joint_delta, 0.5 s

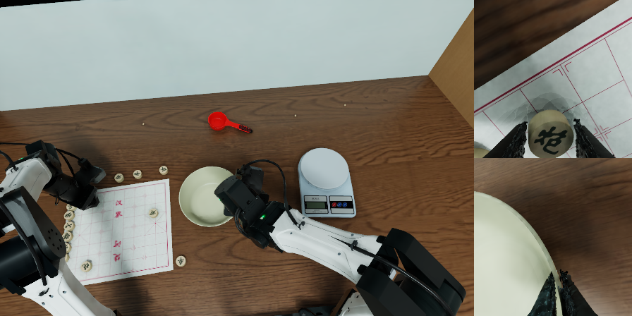R joints 44 90 47 -10 22 48, 321 -39 98, 66 10 -74, -13 -96 -25, 6. L joints 24 122 86 -51 7 53, 379 399 28, 9 -7 -99, -48 -87 2, 26. Camera 23 -15 813, 50 -3 -87, -10 -99 -2

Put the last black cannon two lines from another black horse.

R500500500500500500494 L504505491514488505498
